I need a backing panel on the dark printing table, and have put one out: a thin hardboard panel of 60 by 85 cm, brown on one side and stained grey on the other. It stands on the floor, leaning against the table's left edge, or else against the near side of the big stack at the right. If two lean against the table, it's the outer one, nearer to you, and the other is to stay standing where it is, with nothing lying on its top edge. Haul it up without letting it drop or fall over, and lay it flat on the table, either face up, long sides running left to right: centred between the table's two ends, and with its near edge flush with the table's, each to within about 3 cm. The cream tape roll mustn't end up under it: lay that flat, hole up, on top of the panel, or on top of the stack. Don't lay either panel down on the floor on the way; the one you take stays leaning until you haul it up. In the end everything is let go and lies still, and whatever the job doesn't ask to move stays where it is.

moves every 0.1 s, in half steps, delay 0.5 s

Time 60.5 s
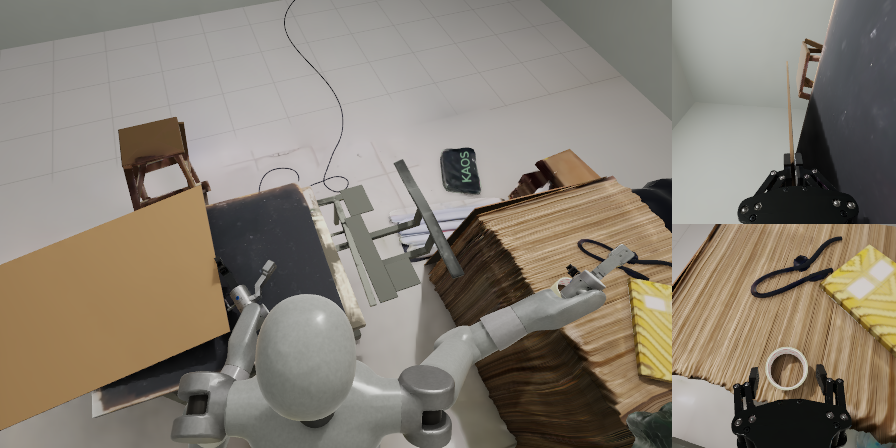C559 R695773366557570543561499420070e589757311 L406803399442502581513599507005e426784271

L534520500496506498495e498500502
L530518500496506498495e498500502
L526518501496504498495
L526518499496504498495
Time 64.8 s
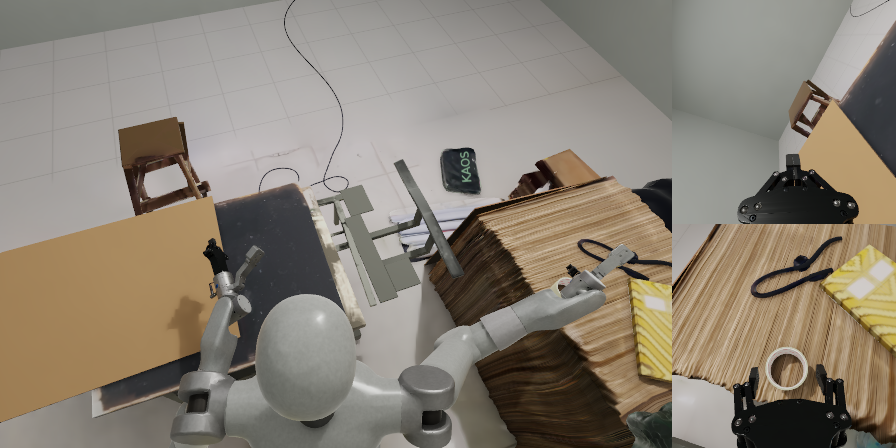C559 R695773366557570543561499420070e589757311 L400780403457510590545588512000e412780266

L243538375502440462500e462480508
L260526356510440459500e462478508
L286516349520442457500e462478506
L314510346528444456500e464476506
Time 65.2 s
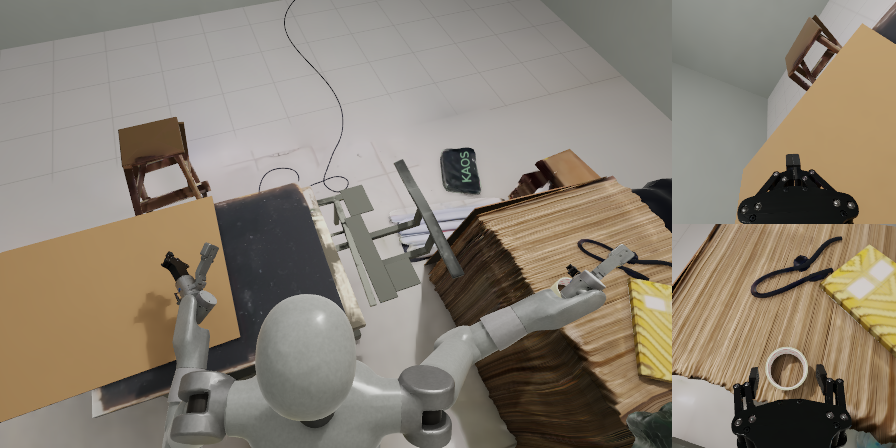C559 R695773366557570543561499420070e589757311 L356795394437528572556581518000e406777267

L344502354534446458500e466476506
L375498368536452462500e468478506
L400494387538460466500e472480505
L425494408538466470500e478482503
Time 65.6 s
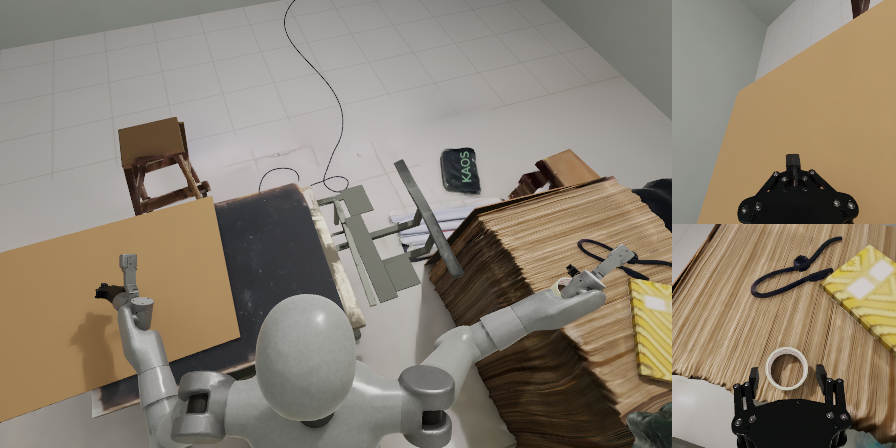C559 R695773366557570543561499420070e589757311 L307802366424547545565559548000e399773268

L444492429535472476500e482484503
L461492450525480485500e486488503
L479494473516488491500e492494500
L493498490506496496500e498498500
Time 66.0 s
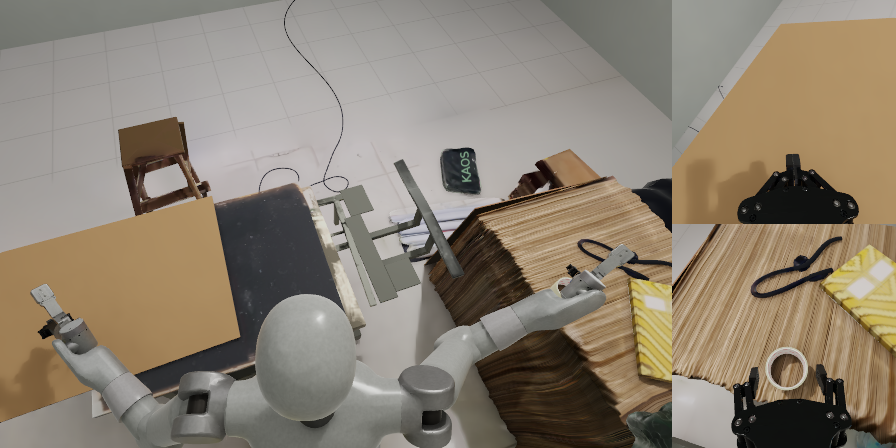C559 R695773366557570543561499420070e589757311 L281803339427559533555524580000e392769269

hold
hold
hold
hold
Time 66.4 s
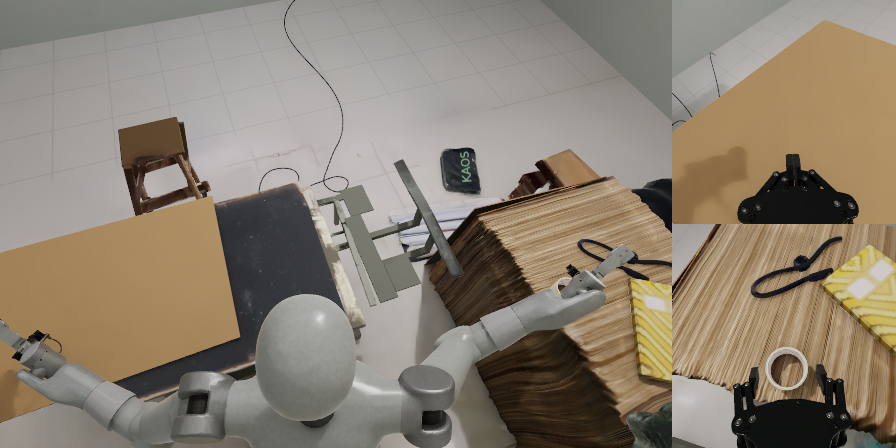C559 R695773366557570543561499420070e589757311 L272801328429562534544501590000e389766269

L498512498
L496524498
L496530498
L498530500
L498530500
L498530500
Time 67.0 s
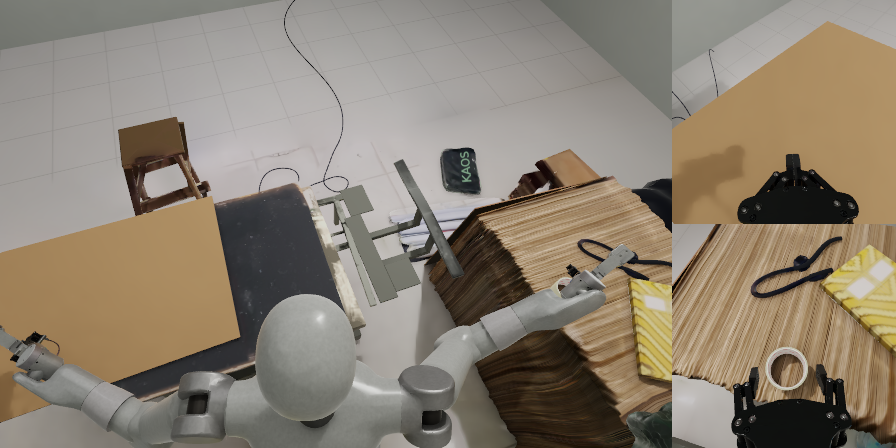C559 R695773366557570543561499420070e589757311 L272802328429562534544500590000e389766269

L496530500
L496528500
L498528500
L498528500
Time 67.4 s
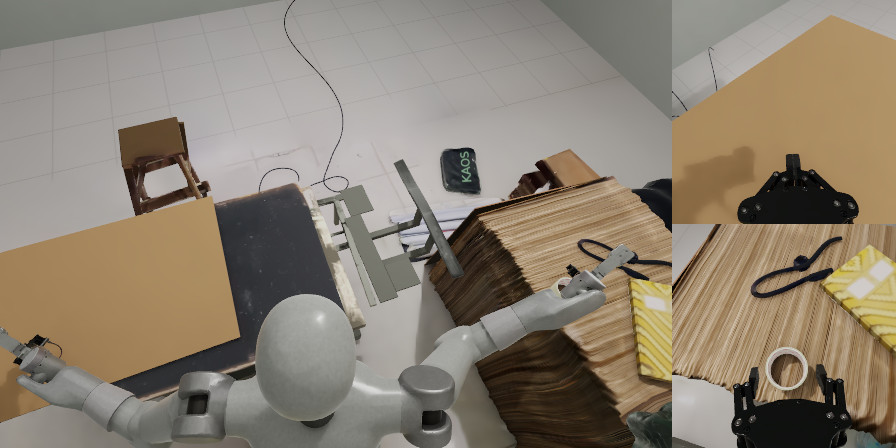C559 R695773366557570543561499420070e589757311 L271808327429562534543500590000e389766270

L498530502
L498530502
L500528500
L500518500
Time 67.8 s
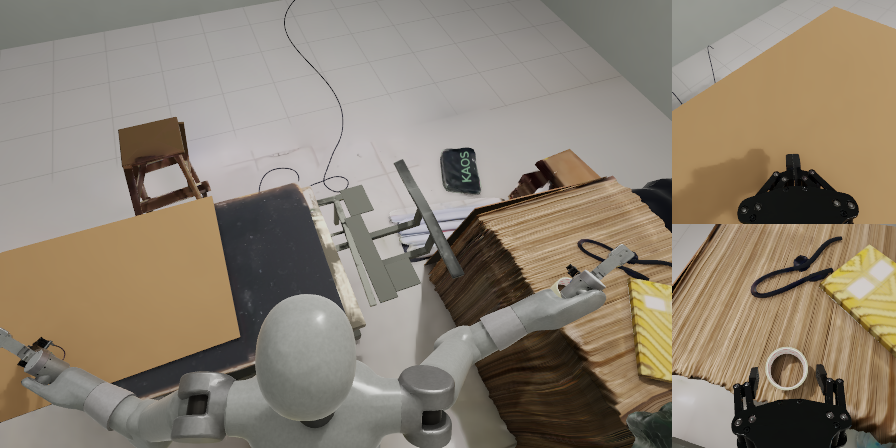C559 R695773366557570543561499420070e589757311 L270814327429562534543500590000e389765271

L500516502
L500518502
L502518502
L502520502
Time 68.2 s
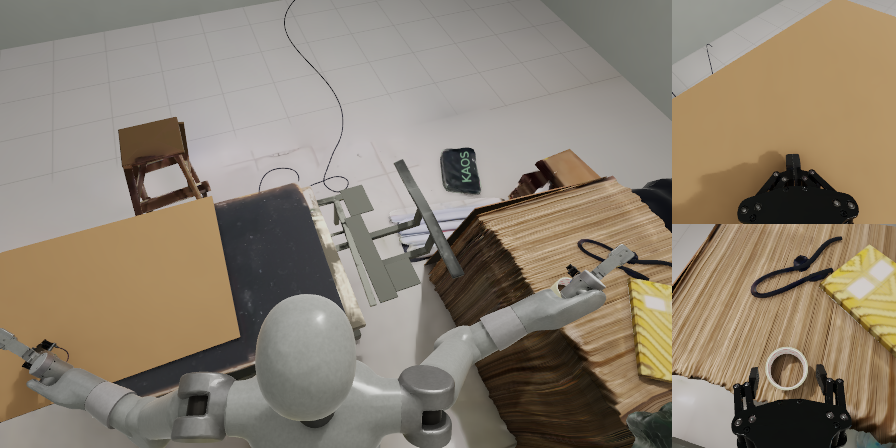C559 R695773366557570543561499420070e589757311 L270819327429562534543500590000e388765273

L504524500
L506524500
L506522500
L506520500
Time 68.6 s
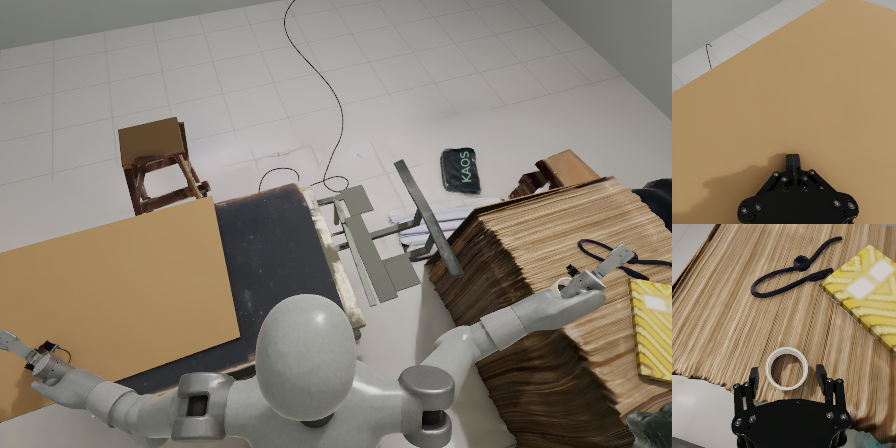C559 R695773366557570543561499420070e589757311 L269821327429561534543500590000e388765274

L504520500
L504520500
L506518500
L506514500
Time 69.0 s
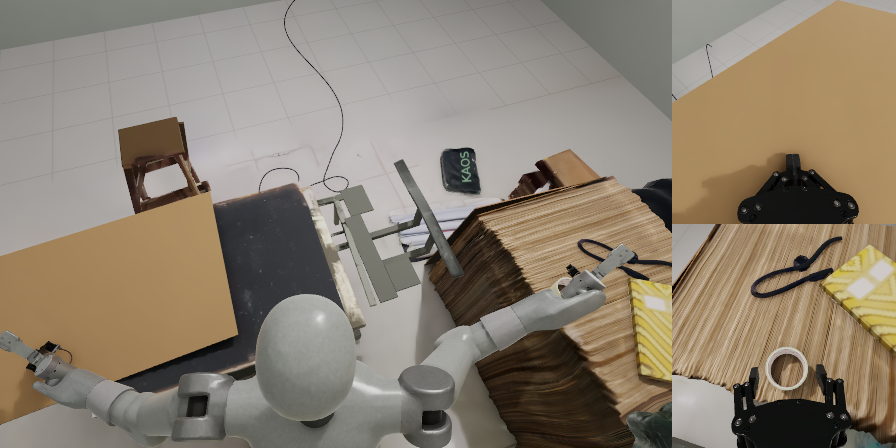C559 R695773366557570543561499420070e589757311 L269824327429561534543500590000e387764275

L504514500
L504514500
L504514498
L504514498
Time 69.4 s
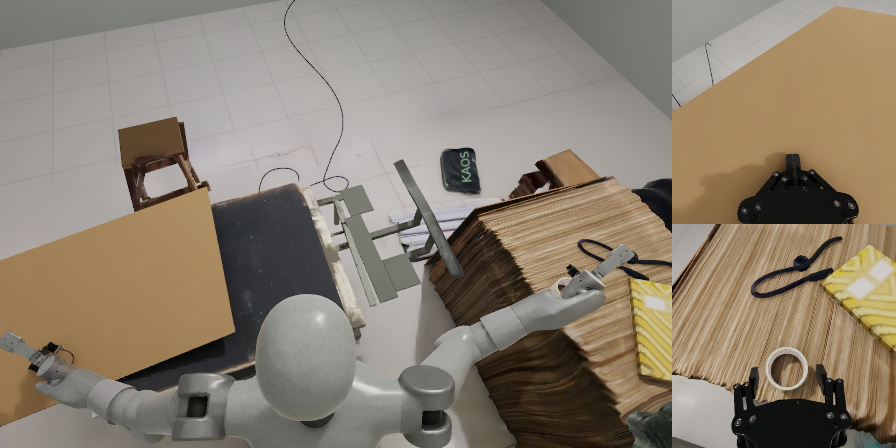C559 R695773366557570543561499420070e589757311 L269827327429561534543500590000e387763276

L506514498
L506514500
L506516500
L506518498
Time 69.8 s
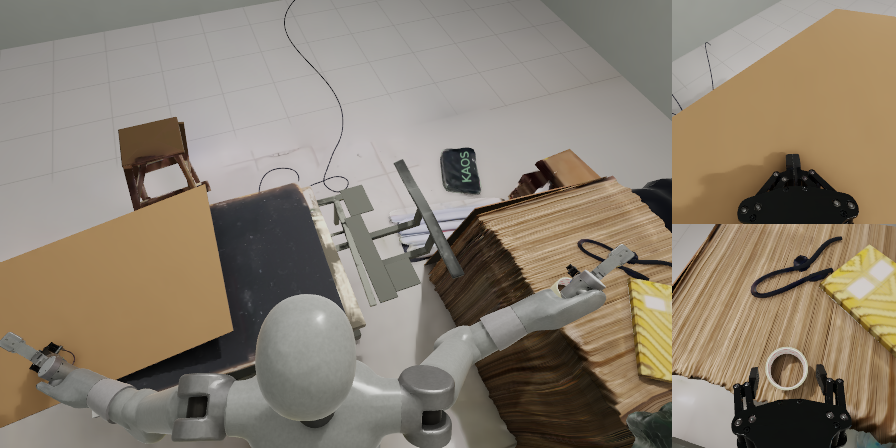C559 R695773366557570543561499420070e589757311 L269828327429561534543500590000e386763277

L504516498
L504514498
L504514498
L504512500
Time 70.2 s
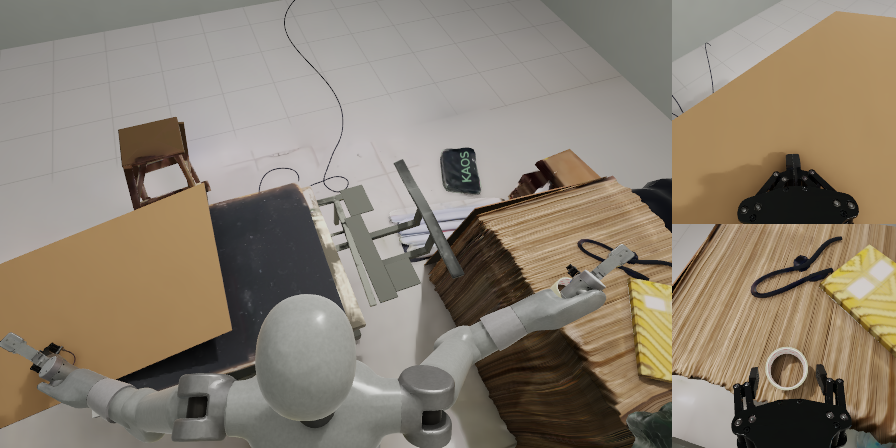C559 R695773366557570543561499420070e589757311 L269829327429561534543500590000e386763277

L506510500
L506508498
L506508500
L506510500
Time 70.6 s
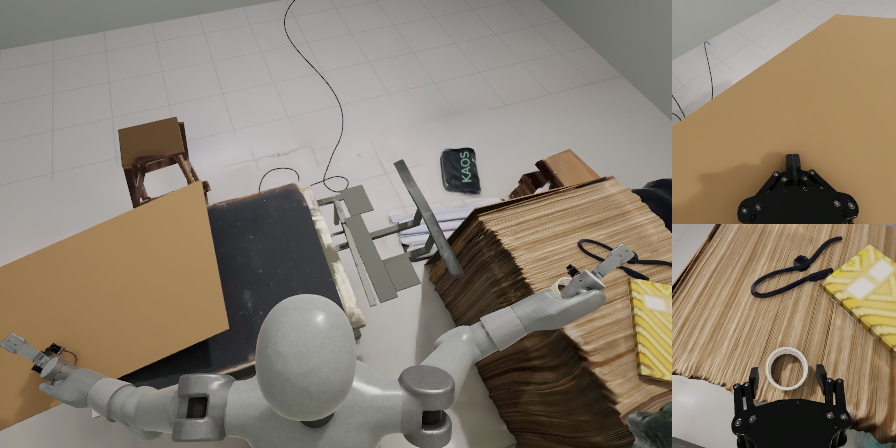C559 R695773366557570543561499420070e589757311 L269830327429561534543500590000e386762278

L506510498
L506510498
L506508500
L504508500
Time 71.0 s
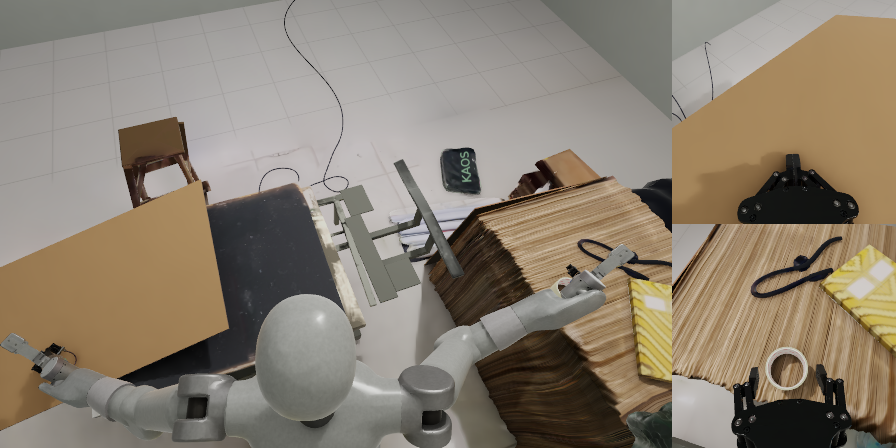C559 R695773366557570543561499420070e589757311 L269830327429561534543500590000e386762278

L502504500
hold
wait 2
R498498504e500500500
R495494514502496498500e498500500
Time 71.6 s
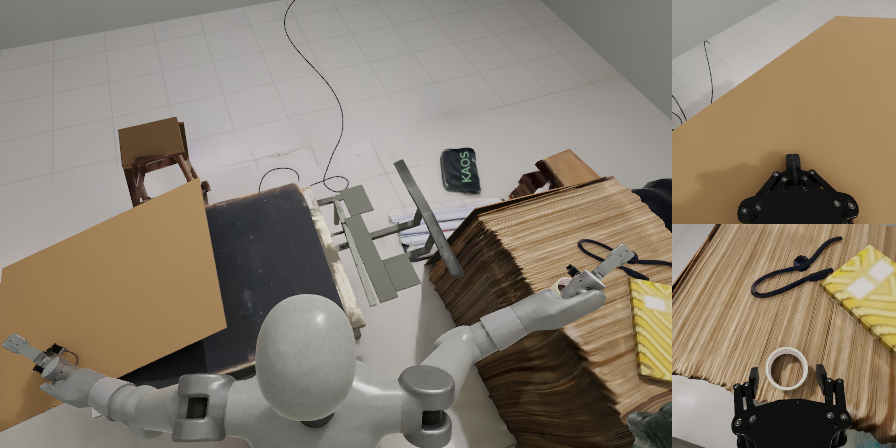C559 R695773366557570543561499420070e589757311 L269832327429562534543500590000e386762278

R488490531502492496500e496502502
R479486549504488494500e494504502
R469482566503482490500e492506502
R460478578505478488500e490508501
R447478591507476490500e490508501
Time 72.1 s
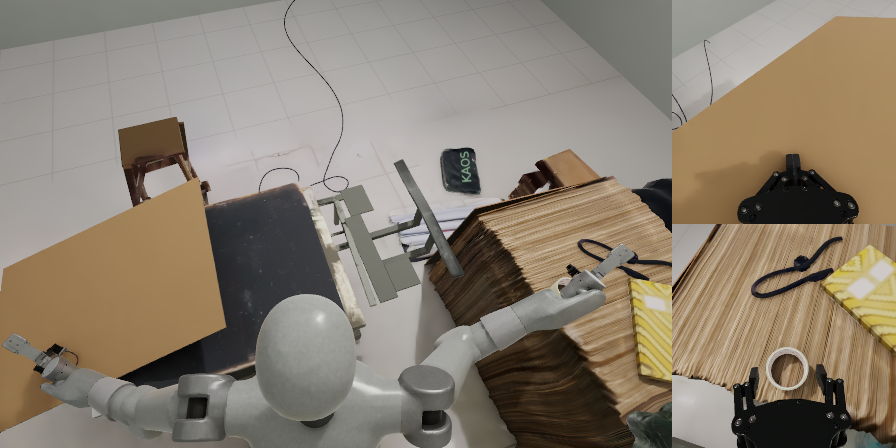C559 R694773367557570543561499421070e589758311 L269832327429562534544500590000e386762278

R433476602507474488500e488508501
R418474611509470487500e486510501
R400476617511466487500e484510501
R382478622511464489500e482512501
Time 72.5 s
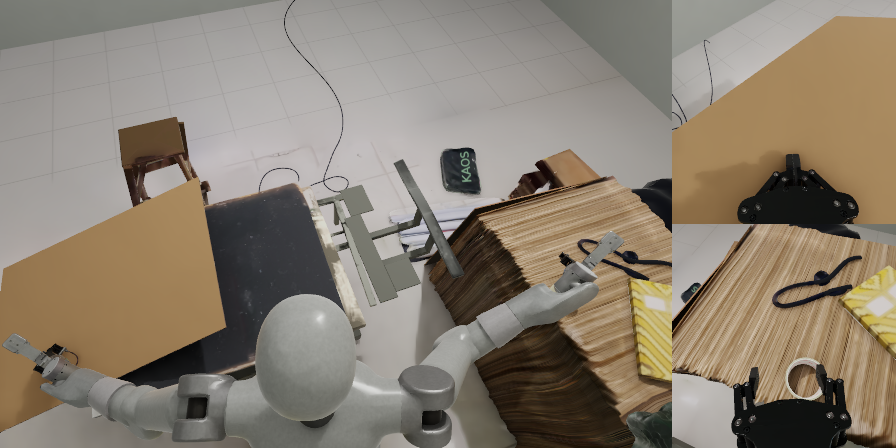C559 R689768380555564553570498429070e588758311 L269832327429562534544500590000e386762278

R362482623514462491500e482512501
R344480622516460493500e480514501
R324486615516460495500e480514501
R307488606518458499500e478514499
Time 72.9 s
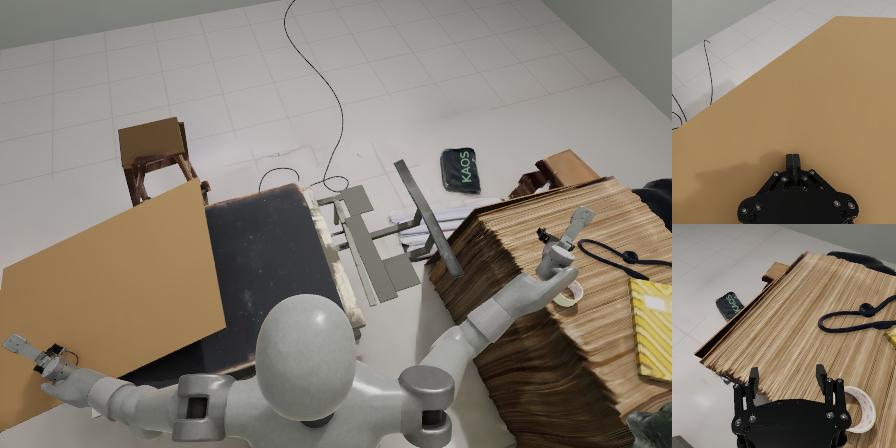C559 R672762403547554569584497445070e585760312 L269832327429562534544500590000e386762278

R289496593518456503500e478516499
R276500578516458507500e476514499
R265504563515458511500e476514499
R256506543515456517500e476514499
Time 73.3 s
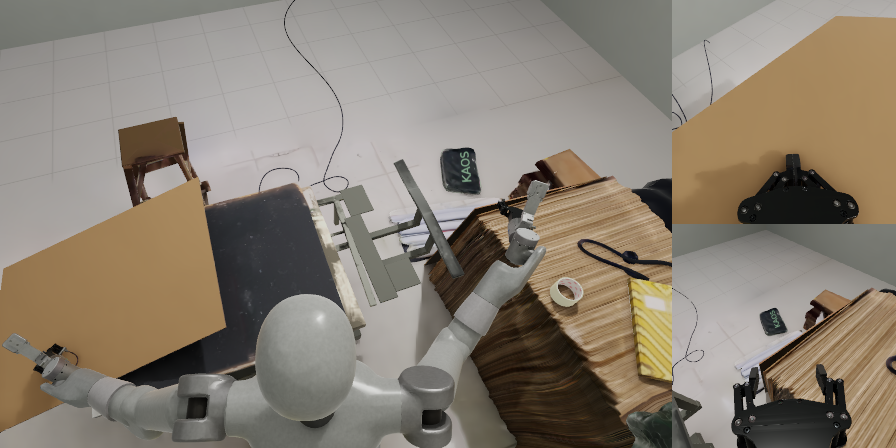C559 R640757429527543586596498471070e581762312 L269832327429562534544500590000e386762278

R255510523511458521500e476514497
R254514503507460524500e474514497
R257516483505462528500e474514495
R264520464502464532500e474514495
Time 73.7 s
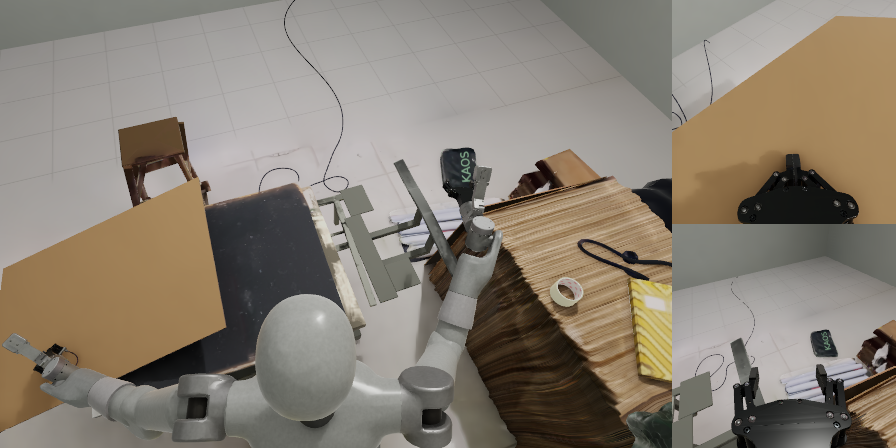C559 R594755447496531595600506502070e577765312 L269831327429562534544500590000e386762278

R273526450496466532500e476514495
R284528435490468535500e474512495
R296528425486470535500e474512495
R309532414482472533500e476512493
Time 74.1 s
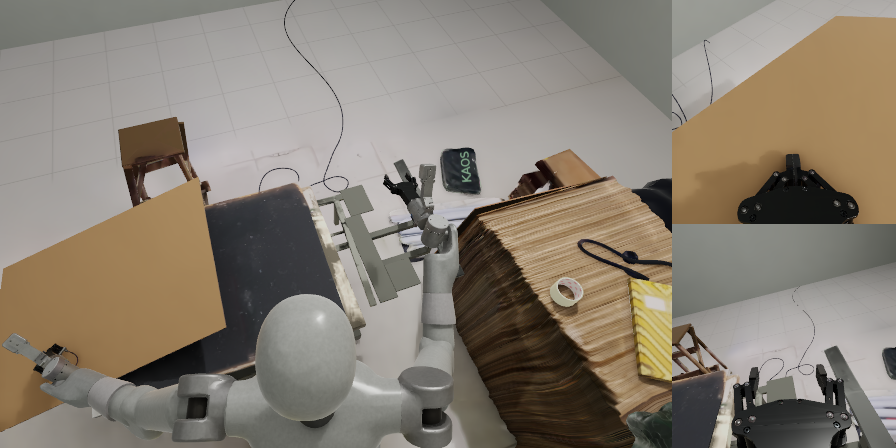C559 R543755449464519591592523532070e572768312 L269831327429562534544500590000e386762278

R323536405478474531500e476512493
R337540400474476529500e478512493
R350542396471478528500e478510493
R364542393469480524500e478510493
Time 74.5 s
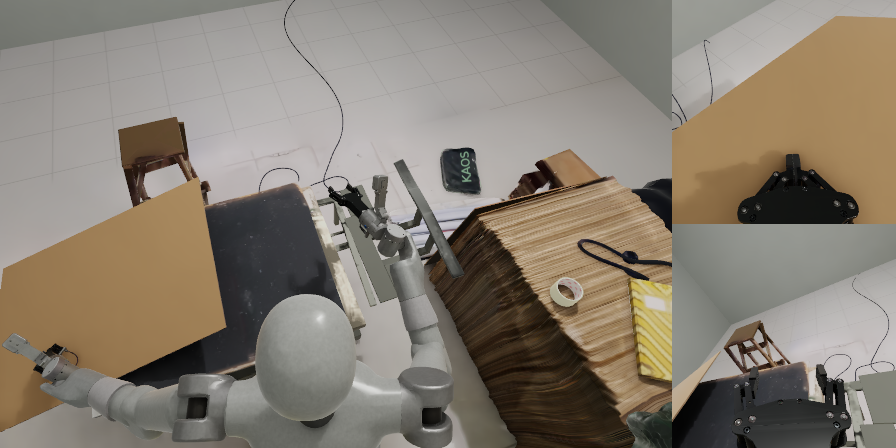C559 R498760437440511579573548549070e567770311 L269831327429562534544500590000e386762278

R376546392467482520500e480510493
R388546394467482518500e480508493
R402544395467484514500e482508493
R417544398469486512500e484506493
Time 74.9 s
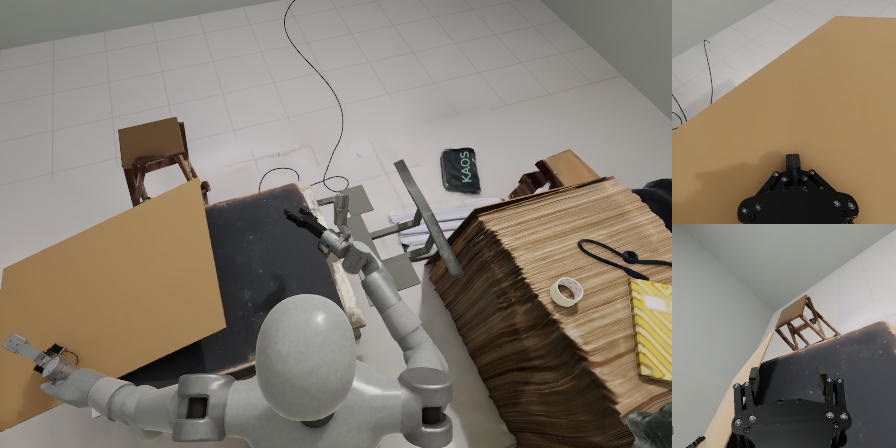C559 R464767417425509566551571548070e562772310 L269831327429562534544500590000e386762278

R427540402470488510500e486506493
R437540411472488505500e486506495
R446532419476490503500e488504495
R458528432480492503500e490504497
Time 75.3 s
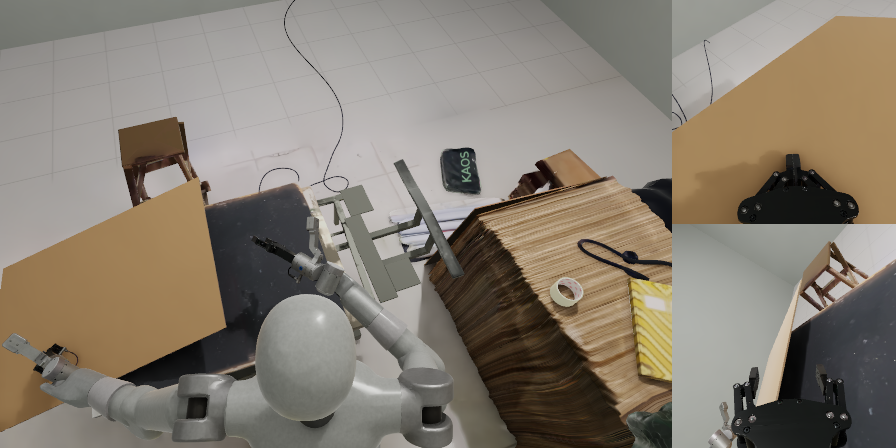C559 R441776395417513554535587533070e559774308 L269831327429562534544500590000e386762278

R467522444484492503500e492504496
R478518461488496501500e494502496
R487510477492498500500e496502498
R495504488e498502498
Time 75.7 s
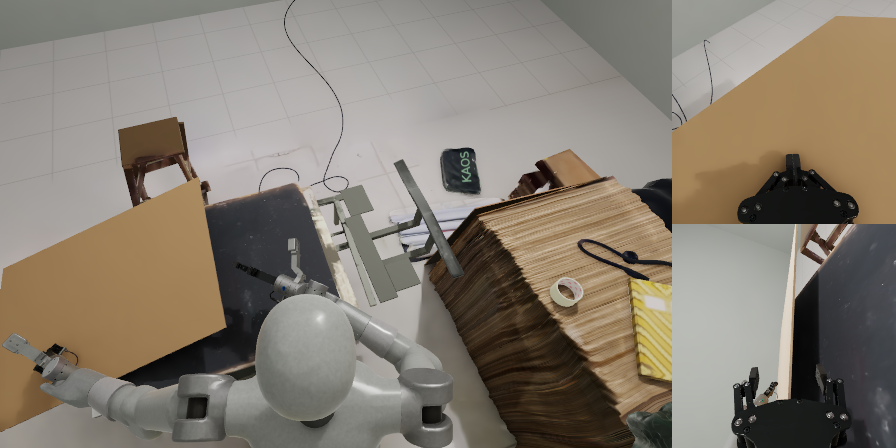C559 R428784377412519544529594518070e556775307 L269831327429562534544500590000e386762278

R500502496
R500502496
R498500498
hold
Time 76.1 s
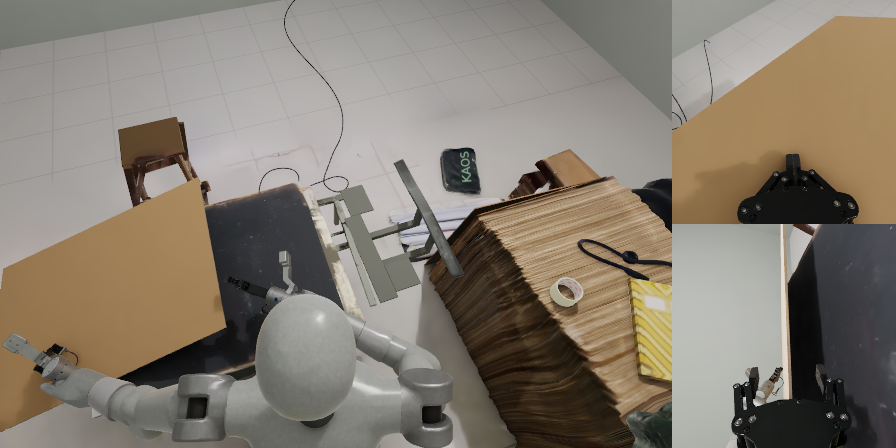C559 R423787369410521539527596510070e554775307 L269831327429562534544500590000e386762278

R472508509
R451514519
R447508517
R468502510
R474502509500500498486e481484523
R473506511500500498486e479482527
R473500513504498500491
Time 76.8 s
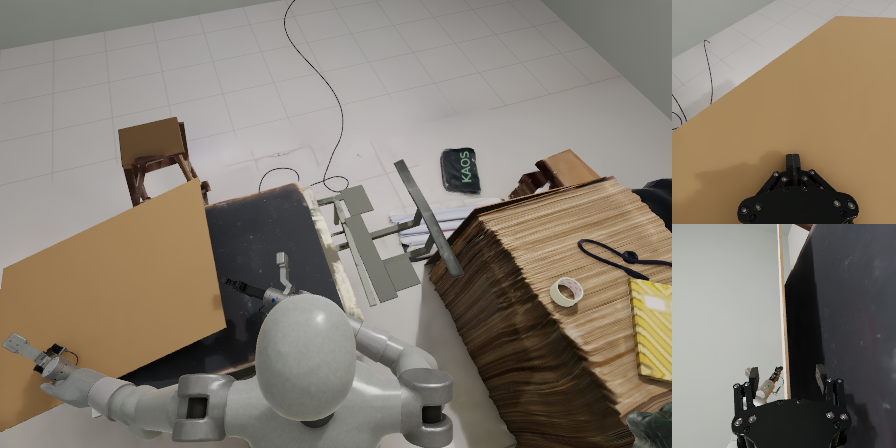C559 R418790370410521539527596509070e551775308 L269831327429562534544500590000e386762278

R479500511
R482502509
R484502505
R486502505e493486518
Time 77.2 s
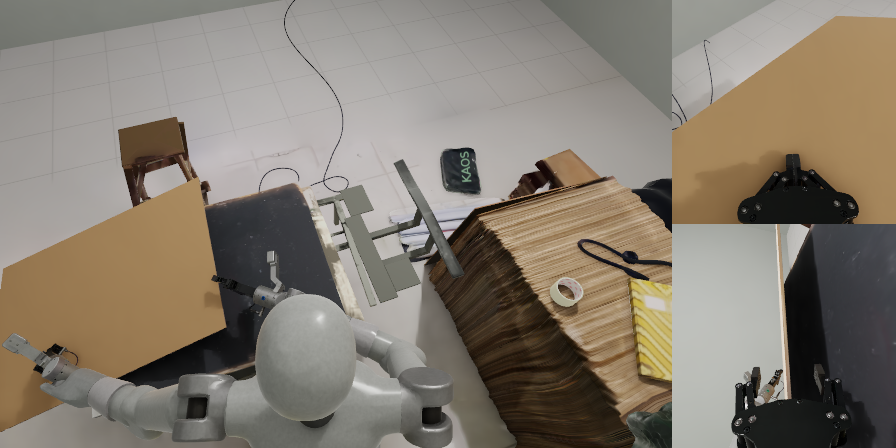C559 R412791372410522538527596509059e545773311 L269831327429562534544500590000e386762278

R488500505e493484520
R490498509
R488500509
R492500504500502500460
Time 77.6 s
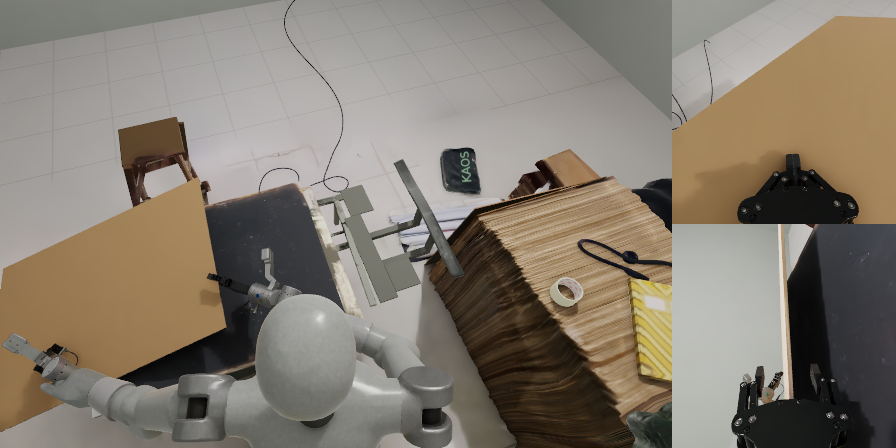C559 R409791374410522538527596509057e541771314 L269831327429562534544500590000e386762278

R498498502500500500460
R500500500500500500460
R500498500500500500474
R500498502500500500488
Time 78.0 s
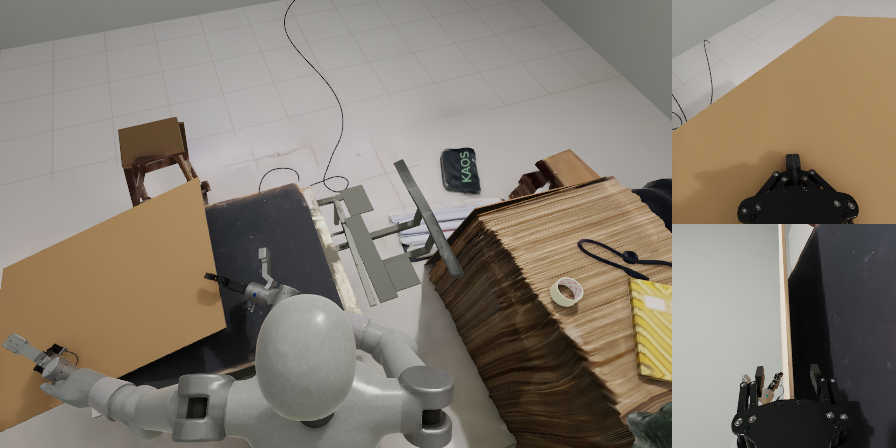C559 R406792375410522538527596510057e539769315 L269831327429562534544500590000e386762278

hold
hold
hold
hold
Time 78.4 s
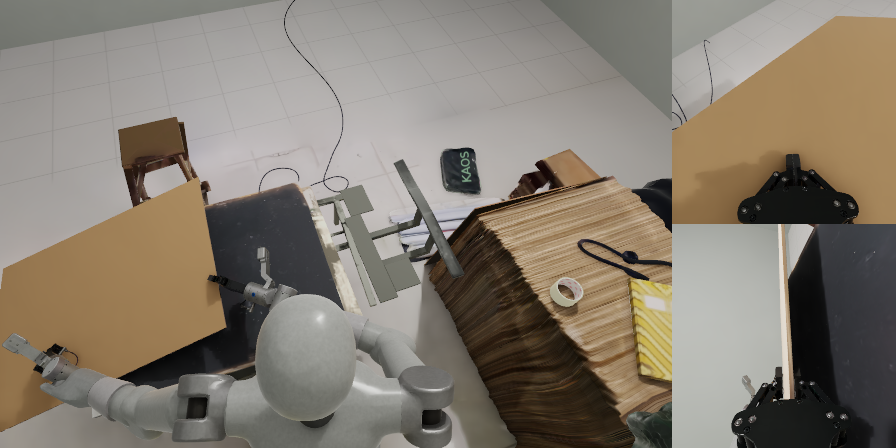C559 R406792375410522538527596510005e539769316 L269832327429562534544500590000e386763278

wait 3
L500458498502498500514
L500418498502498500505
L499396488500500504507
L503398480
L508404468500500502519
L510404459502500502517
L510406455500498502526
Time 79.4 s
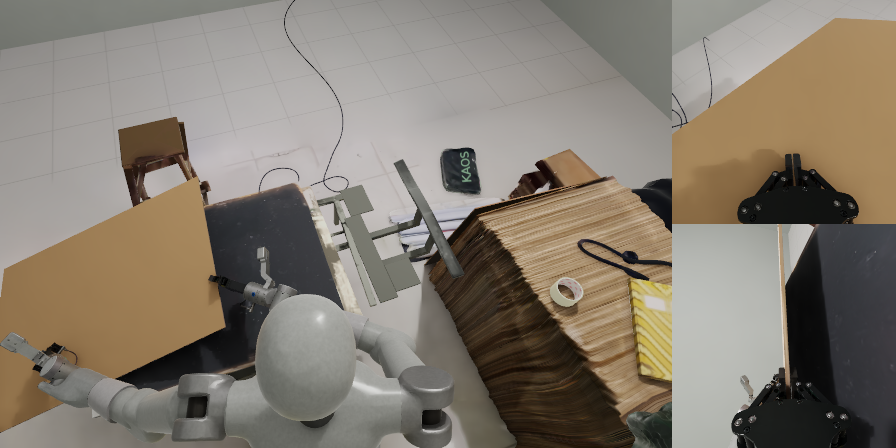C559 R406792375410522538527596510005e539769316 L270824327430563534543499590007e387764274

L510406455500498502518
L510406457500500502526
L510408455500500502518
L510406457500500502526
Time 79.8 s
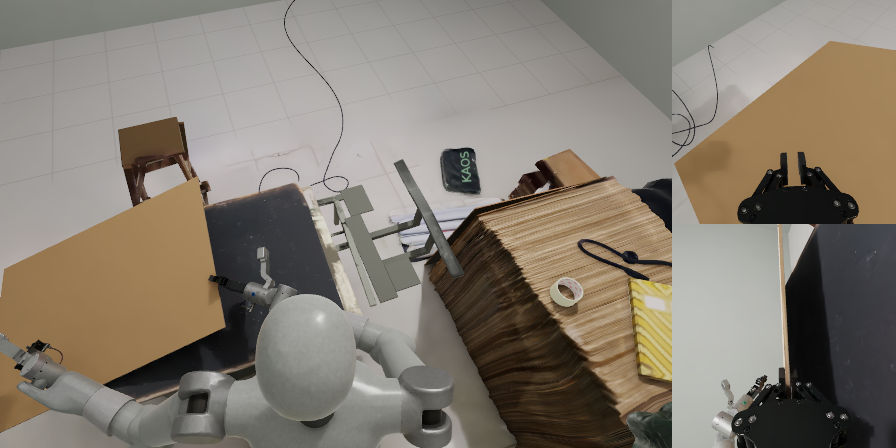C559 R406792375410522538527596510005e539769316 L272804322430563534544499590022e390766266

L510400459502500502518
L503436476502500504511
L498476492
hold
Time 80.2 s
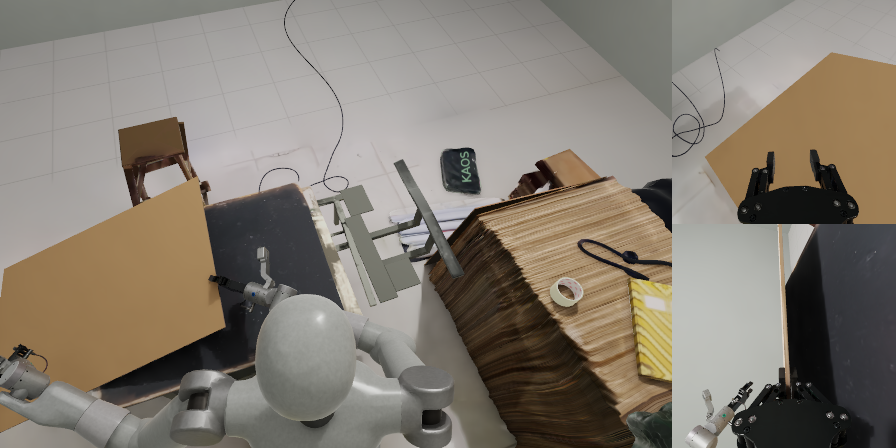C559 R406792375410522538527596510005e539769316 L275787313430563534543500590052e390765259

hold
hold
hold
hold
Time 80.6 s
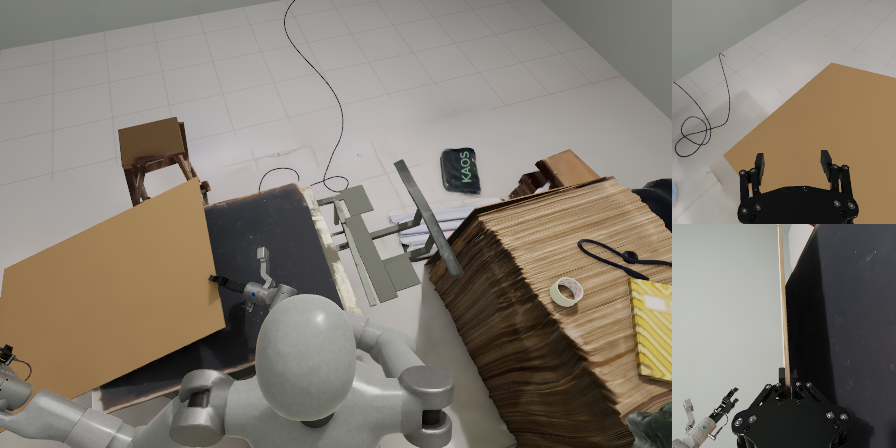C559 R406792375410522538527596510005e539769316 L276775308429562534543499590070e389763256

hold
R514502501500502504496
R528504503498502506496
R552510507498502508496
R567510510498502508496
R575512512498502506496e568504496
R577512510498502506496e568500496
R571510510498502506496
R569510510498502506496
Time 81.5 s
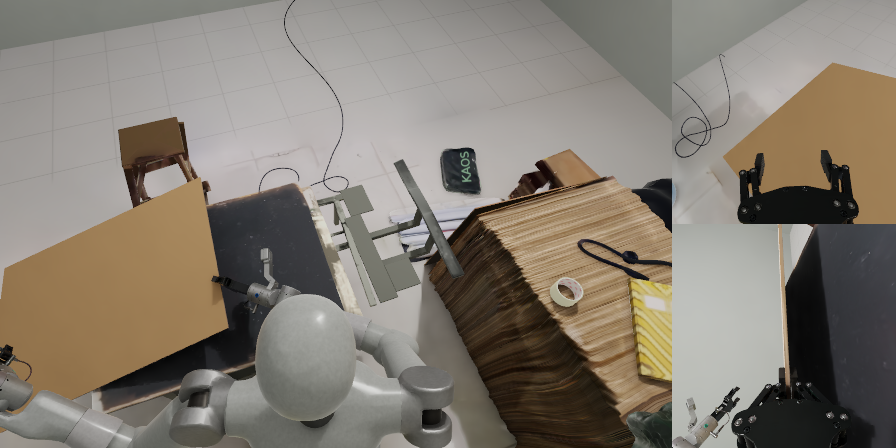C559 R411793375410519538525597509005e544770315 L276774308429562534543499590070e390763256

R573512508498502506496
R577512510498502506496
R577512510
R577512510498502504496
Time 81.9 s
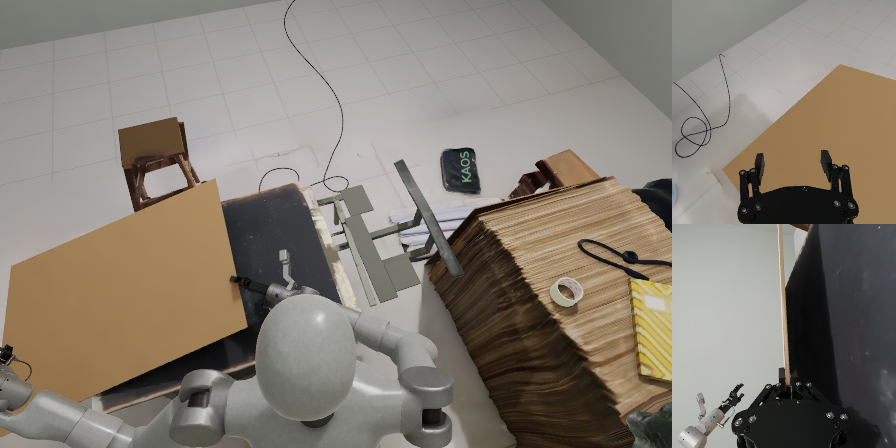C559 R425796376409516538520598507005e555771313 L276774308429562534543499590070e390763256

R577512510498502506496
R577514510498504506496
R577514508
R575512508498502504496
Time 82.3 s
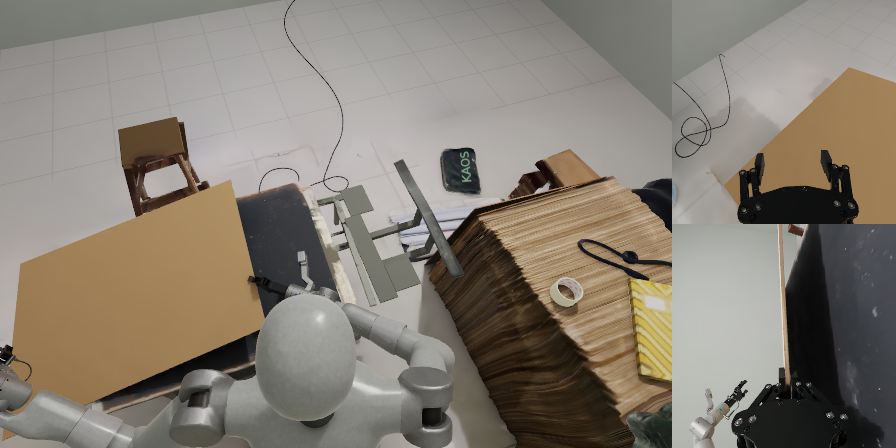C559 R439798377408514538517598506005e566771310 L276774308429562534543499590070e390763256

R575512508
R575514508500502504496
R575514510
R575514510498502504496
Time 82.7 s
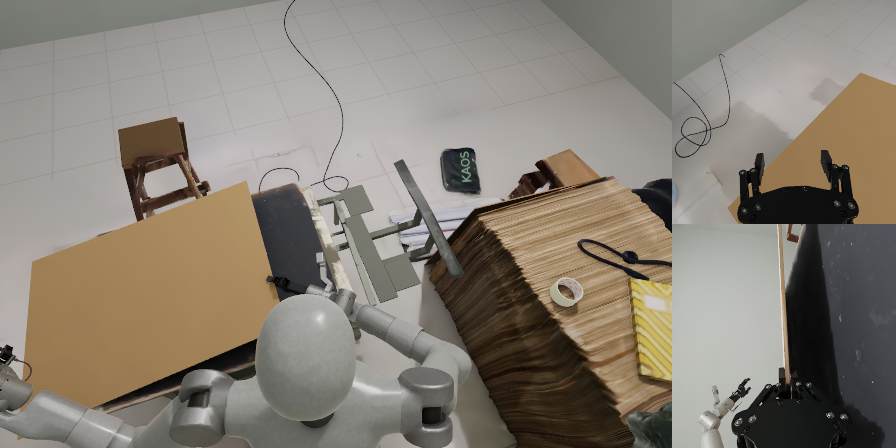C559 R453801379408511539514599505005e576769307 L276774308429562534543499590070e390763256

R575512510
R573512510498504504496
R575512510
R577512508
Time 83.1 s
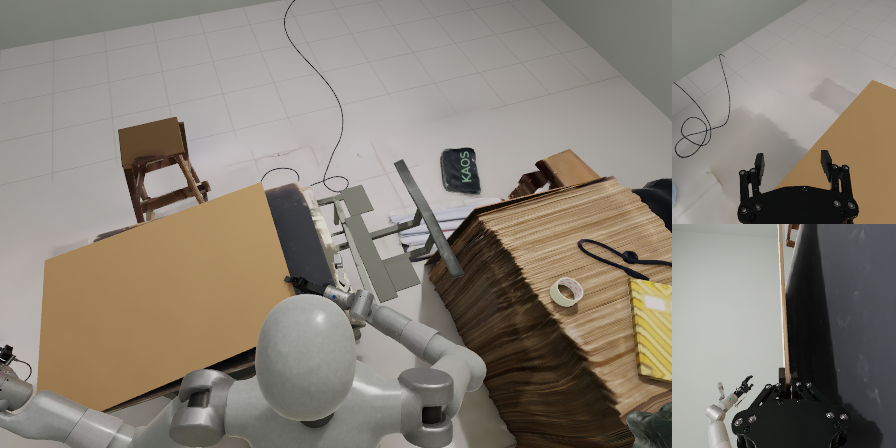C559 R467804379408509538511599504005e583767304 L276774308429562534543499590070e390763256

R567510508500502502496
R558510507
R552508507500502504496
R548506505
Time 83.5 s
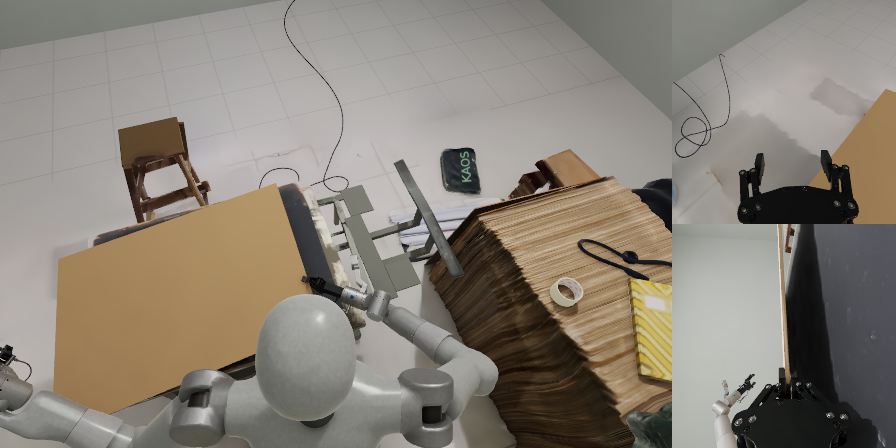C559 R481807381408507539509600503005e589764301 L276774308429562534543499590070e390763256

R538504506
R522500505
R518500505
R520498503
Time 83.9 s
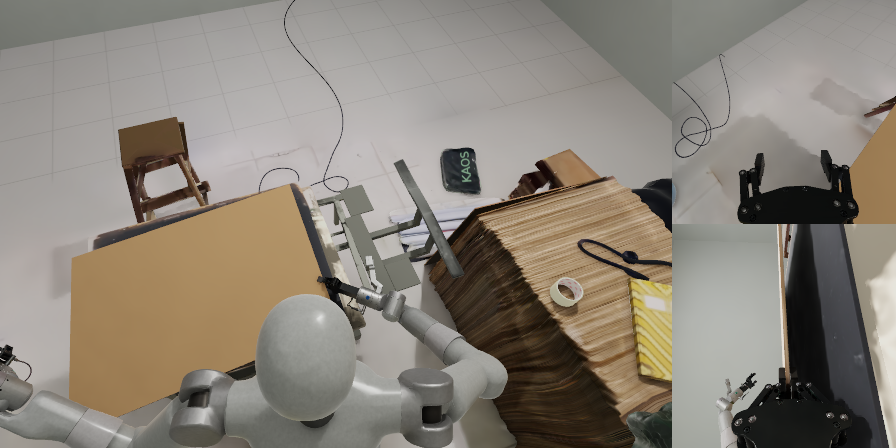C559 R493809381408506539507600503005e593762299 L276774308429562534543499590070e390763256

R520498505
R518498505500500502496
R516496503
R514496503
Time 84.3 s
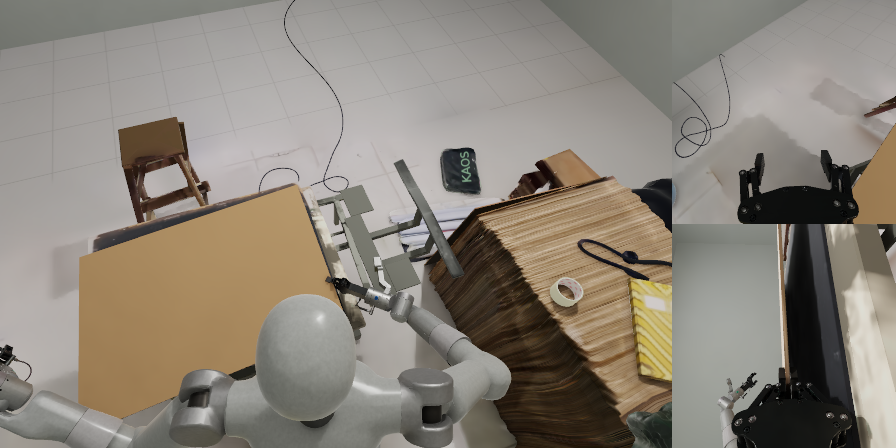C559 R498811382408506540507600503005e594761299 L276774308429562534543499590070e390763256

R514498503
R514498503
R508496504
R504496502
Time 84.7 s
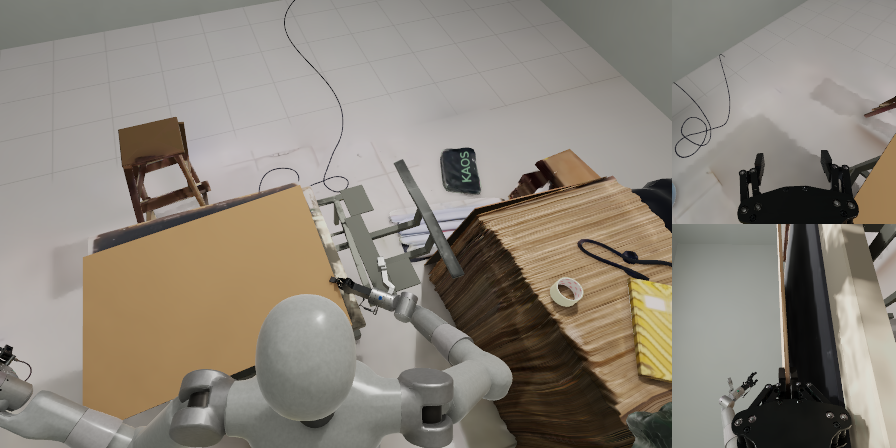C559 R502811382408505540507600502005e595761299 L276774308429562534543499590070e390763256

R502494502
R502494502
R502496502
R502496502
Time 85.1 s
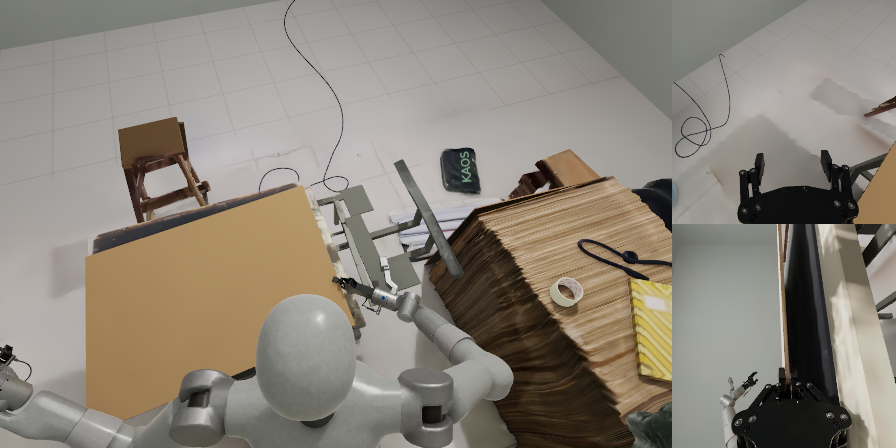C559 R504812382408505540507600502005e595760299 L276774308429562534543499590070e390763255

R502496502
R500496502
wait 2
L504504500498502500500e502500496
L516520499494508498500e509500479
L534542494490516499500e520500457
L555564487484526499500e533500434
L577582472478532495500e542492416
L594592457476536491500e549478403
L611594438473540487500e555464395
L628594419471540484500e558450393
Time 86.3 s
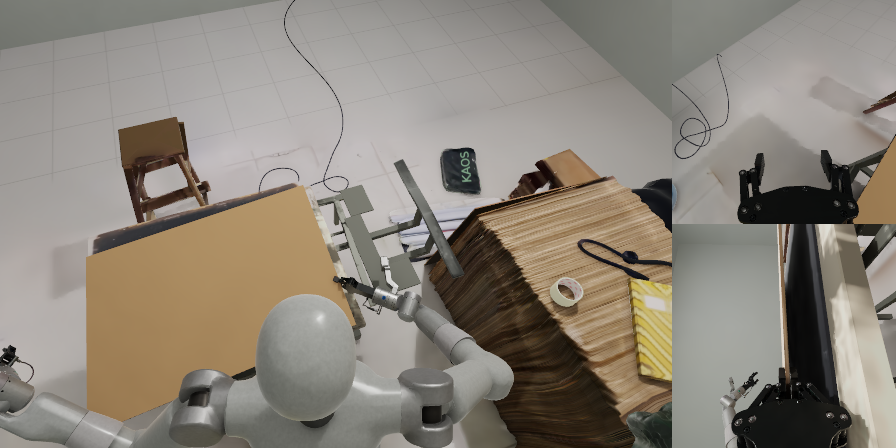C559 R504811383408505540507600502005e595760299 L279778308431563537549502587070e392763250

L639584403471540480500e561436397
L647572392471538476500e561424407
L642554386471534474500e556418421
L630538391473528473500e551420437
